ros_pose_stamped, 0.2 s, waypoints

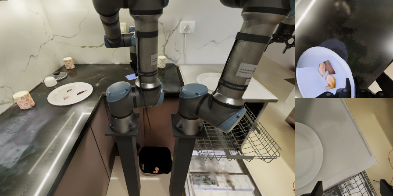R 344 -699 286, 18 -9 -98, -43 -90 0, 88. L 419 144 102, -3 3 -100, -76 -65 1, 8. Camera -560 -2 581, 82 6 -58, 5 -100 -3
right_pose: {position: {x: 0.3444, y: -0.6987, z: 0.2857}, orientation: {x: 0.970, y: -0.220, z: 0.099, w: 0.023}}
right_gripper: {position: 0.0876}
left_pose: {position: {x: 0.4189, y: 0.1438, z: 0.1016}, orientation: {x: -0.907, y: 0.420, z: 0.022, w: 0.007}}
left_gripper: {position: 0.0080}

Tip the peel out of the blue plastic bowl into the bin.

right_pose: {position: {x: 0.3444, y: -0.6987, z: 0.2858}, orientation: {x: 0.970, y: -0.219, z: 0.099, w: 0.023}}
left_pose: {position: {x: 0.3205, y: 0.0704, z: 0.1110}, orientation: {x: -0.875, y: 0.474, z: 0.054, w: -0.078}}
left_gripper: {position: 0.0000}
